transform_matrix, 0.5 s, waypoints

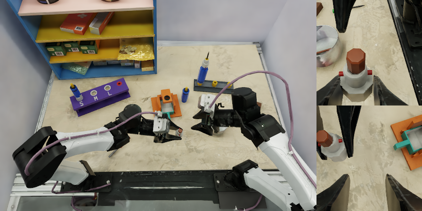R 171 -112 221, 23 87 -44, 97 -21 9, 35. L 144 -57 180, -7 -99 -11, -99 8 -12, 28. Camera -165 22 949, 49 0 -87, -1 -100 0
right matrix: 0.018 0.973 0.230 0.171 0.448 -0.214 0.868 -0.112 0.894 0.087 -0.439 0.221; gripper: 0.035
left matrix: -0.124 -0.990 -0.071 0.144 -0.099 0.083 -0.992 -0.057 0.987 -0.116 -0.109 0.180; gripper: 0.028

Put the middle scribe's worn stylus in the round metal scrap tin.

right matrix: -0.031 0.984 0.177 0.141 0.489 -0.140 0.861 -0.107 0.872 0.114 -0.477 0.247
left matrix: -0.125 -0.990 -0.073 0.144 -0.096 0.085 -0.992 -0.057 0.987 -0.117 -0.106 0.182; gripper: 0.000
